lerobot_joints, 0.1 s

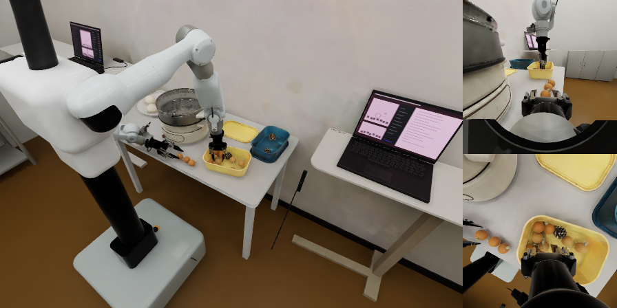R joints 46 72 -142 87 131 -23 -6, 459 -264 33, 0 0 -100, 55 -84 0, 44. L joints 57 -60 11 -85 -12 -7 31, 374 -62 35, 33 -89 -31, -94 -34 -1, 57. Camera -252 -836 913, 61 42 -68, 57 -82 0
{"right_j1.pos": 46.4, "right_j2.pos": 71.9, "right_j3.pos": -142.1, "right_j4.pos": 86.8, "right_j5.pos": 130.9, "right_j6.pos": -23.0, "right_j7.pos": -5.7, "right_grip.pos": 50, "left_j1.pos": 57.2, "left_j2.pos": -59.7, "left_j3.pos": 11.5, "left_j4.pos": -84.7, "left_j5.pos": -12.0, "left_j6.pos": -6.5, "left_j7.pos": 31.5, "left_grip.pos": 64}

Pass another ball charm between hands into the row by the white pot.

{"right_j1.pos": 46.2, "right_j2.pos": 72.1, "right_j3.pos": -141.9, "right_j4.pos": 86.9, "right_j5.pos": 130.9, "right_j6.pos": -22.7, "right_j7.pos": -5.5, "right_grip.pos": 51, "left_j1.pos": 58.1, "left_j2.pos": -58.4, "left_j3.pos": 10.9, "left_j4.pos": -87.5, "left_j5.pos": -12.9, "left_j6.pos": -4.9, "left_j7.pos": 31.3, "left_grip.pos": 64}
